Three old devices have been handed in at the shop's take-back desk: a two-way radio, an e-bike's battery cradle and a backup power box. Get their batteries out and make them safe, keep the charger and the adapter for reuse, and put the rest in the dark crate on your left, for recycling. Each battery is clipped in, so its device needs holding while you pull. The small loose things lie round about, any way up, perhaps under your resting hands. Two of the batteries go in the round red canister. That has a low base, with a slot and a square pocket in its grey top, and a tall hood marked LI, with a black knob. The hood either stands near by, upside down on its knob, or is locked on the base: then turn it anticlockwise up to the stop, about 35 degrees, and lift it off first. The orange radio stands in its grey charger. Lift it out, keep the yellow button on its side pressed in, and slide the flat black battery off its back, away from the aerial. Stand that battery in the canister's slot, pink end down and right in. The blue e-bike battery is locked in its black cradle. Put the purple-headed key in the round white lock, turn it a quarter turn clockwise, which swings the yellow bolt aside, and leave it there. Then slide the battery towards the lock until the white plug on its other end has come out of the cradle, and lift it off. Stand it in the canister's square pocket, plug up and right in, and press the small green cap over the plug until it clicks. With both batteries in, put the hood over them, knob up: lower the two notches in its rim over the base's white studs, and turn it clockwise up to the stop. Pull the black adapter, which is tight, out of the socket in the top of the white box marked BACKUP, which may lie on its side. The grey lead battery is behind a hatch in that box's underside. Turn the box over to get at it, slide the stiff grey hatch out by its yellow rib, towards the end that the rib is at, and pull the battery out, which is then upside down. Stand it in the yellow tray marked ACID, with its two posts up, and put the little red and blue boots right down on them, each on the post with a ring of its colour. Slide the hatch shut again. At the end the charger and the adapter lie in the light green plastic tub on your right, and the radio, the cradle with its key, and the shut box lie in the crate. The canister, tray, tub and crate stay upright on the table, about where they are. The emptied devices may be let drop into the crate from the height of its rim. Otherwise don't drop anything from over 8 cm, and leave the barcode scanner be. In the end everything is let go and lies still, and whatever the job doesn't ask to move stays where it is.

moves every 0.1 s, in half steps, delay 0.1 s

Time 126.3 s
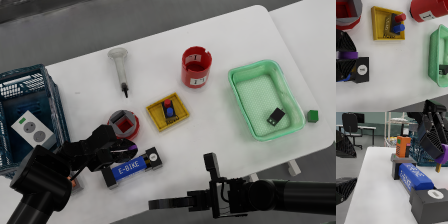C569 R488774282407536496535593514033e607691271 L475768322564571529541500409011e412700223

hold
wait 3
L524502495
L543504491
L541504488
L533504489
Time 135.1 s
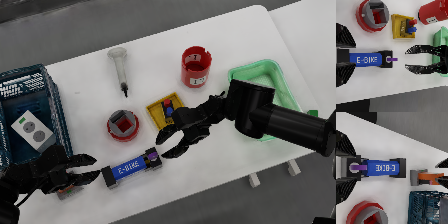C569 R495767322435570470458500591033e593680293 L450754304563572529541500409025e394689204

R489514494
R479524491
R478528489500502498500
R487524493
R490520492
R491518494
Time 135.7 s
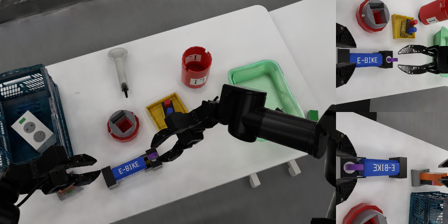C569 R490772320435571471459500591033e590682294 L450754304563572529541500409025e394689204

R491516494
R491512494
R491512494
R493514494
R495512495
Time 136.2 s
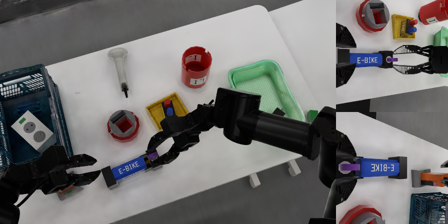C569 R488775319436571471459500591033e588684294 L450754304563572529541500409025e394689204

R498508498498500500467
R500504500500500500467
R502502500500500500476
R500502498500500500490
R500502498500500500490
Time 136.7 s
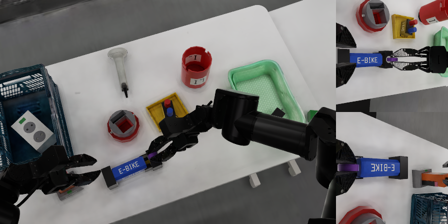C569 R488775319436571471459500591011e588684293 L450754304563572529541500409025e394689204

R500500498500500500490
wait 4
R500502500500516500490
R500502500500532500490
R503502497498538500490
R503502497498538500490
R505502497500536500490
R505502497500536500490
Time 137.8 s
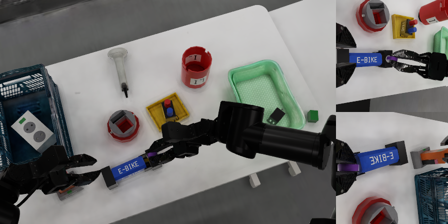C569 R487775319429570493490500600011e595684289 L450754304563572529541500409025e394689204

R503502497498538500490
R503502497498538498490
R503502497498538498490
R503502497498536500490
R503502497498536500490e509524469
